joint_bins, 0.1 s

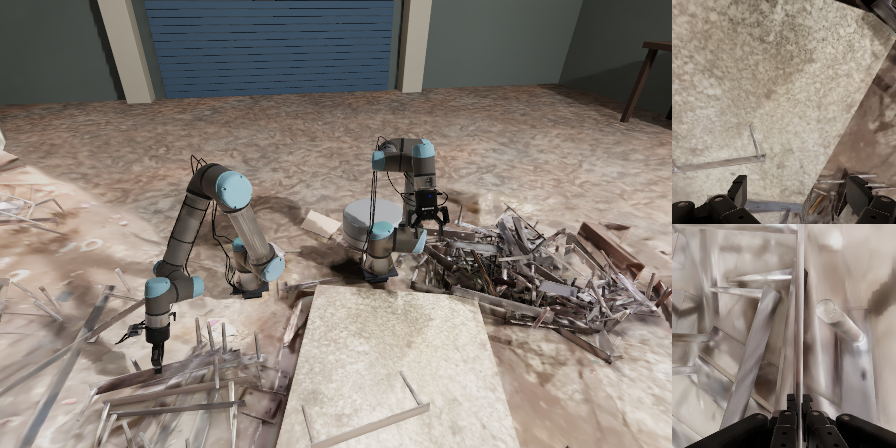R joints 38 -74 129 -163 -80 -147, 465 -606 109, 33 -13 -93, -94 -15 -31, 6. L joints 71 -127 113 -104 -81 -15, 377 360 486, 48 0 -88, 2 100 1, 87. Camera 1375 -144 1206, -84 15 -53, 17 98 0

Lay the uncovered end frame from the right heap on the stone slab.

139 121 124 143 120 137 0 128 128 128 128 128 128 255
